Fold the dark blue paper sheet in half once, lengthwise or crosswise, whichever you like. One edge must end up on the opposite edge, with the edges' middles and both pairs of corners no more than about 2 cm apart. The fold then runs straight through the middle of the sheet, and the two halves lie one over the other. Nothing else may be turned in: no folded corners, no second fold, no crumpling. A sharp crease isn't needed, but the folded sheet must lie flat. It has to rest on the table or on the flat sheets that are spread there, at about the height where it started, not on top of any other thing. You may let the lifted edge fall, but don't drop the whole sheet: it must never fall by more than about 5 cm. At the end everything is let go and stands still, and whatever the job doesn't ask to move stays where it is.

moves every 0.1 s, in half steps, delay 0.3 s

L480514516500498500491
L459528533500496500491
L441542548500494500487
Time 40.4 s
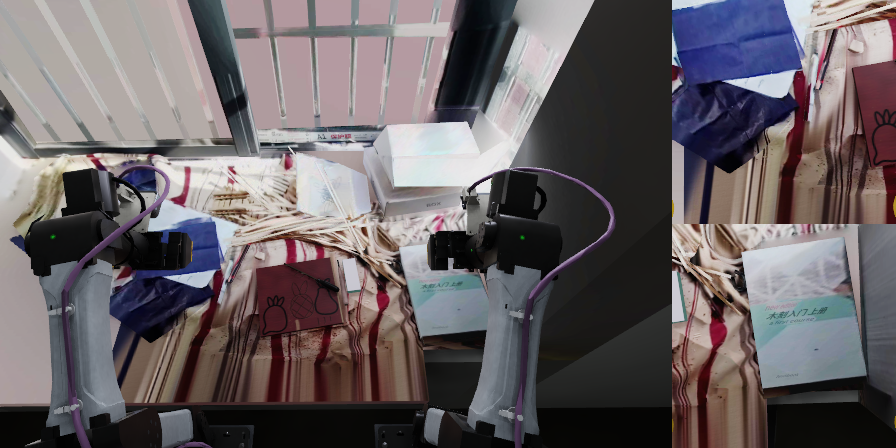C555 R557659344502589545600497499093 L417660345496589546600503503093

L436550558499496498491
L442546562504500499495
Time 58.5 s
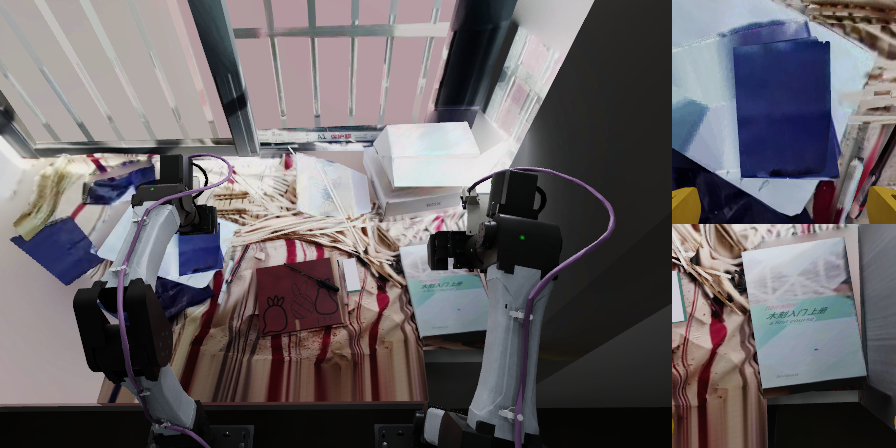C555 R557659344502589545600497499093 L414696384478589539597516519069

hold
hold
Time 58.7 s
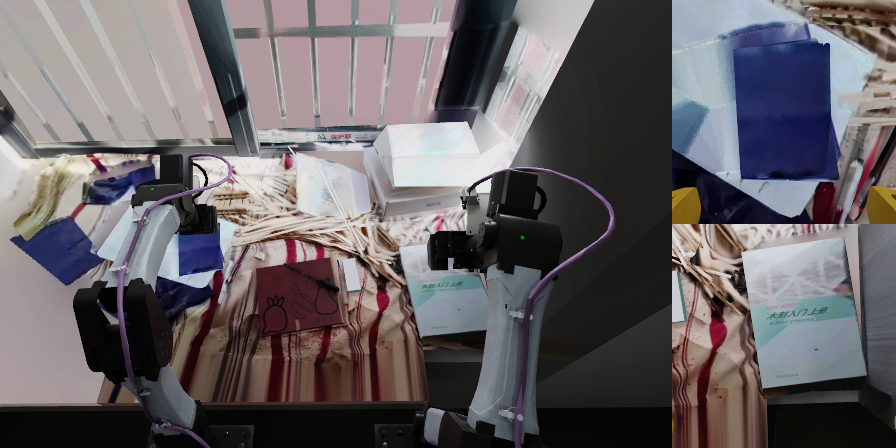C555 R557659344502589545600497499093 L414696384478589540597516519069

hold
hold
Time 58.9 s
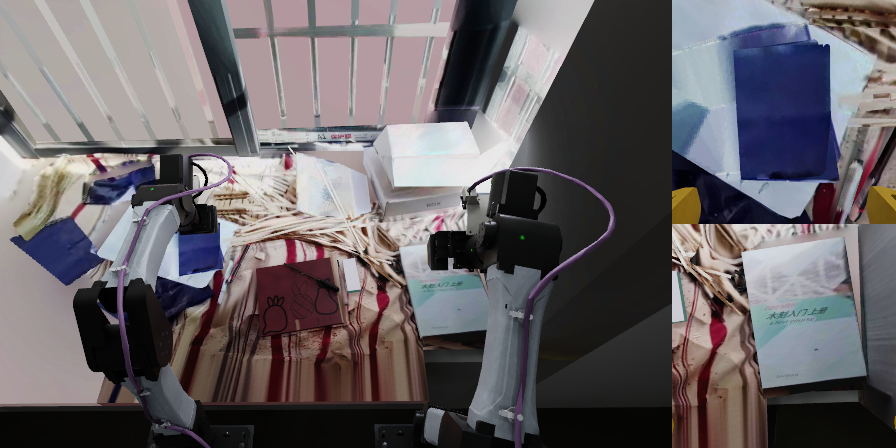C555 R557659344502589545600497499093 L414696384478589540597516519069

hold
hold
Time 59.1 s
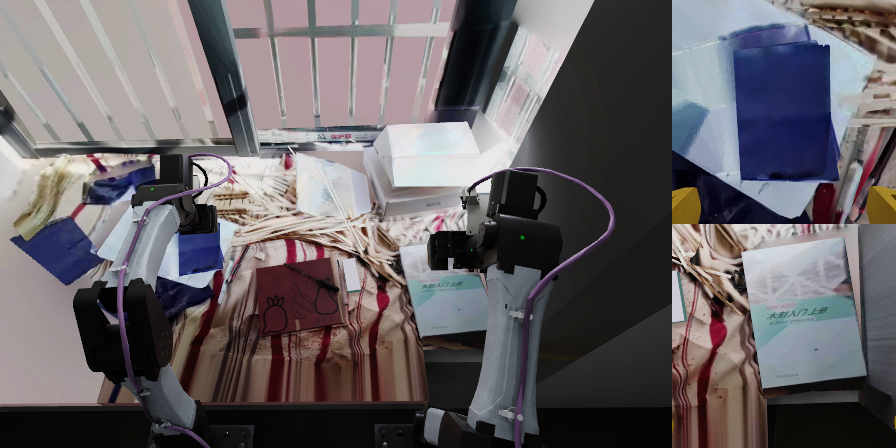C555 R557659344502589545600497499093 L414696384478589540597516519069

done
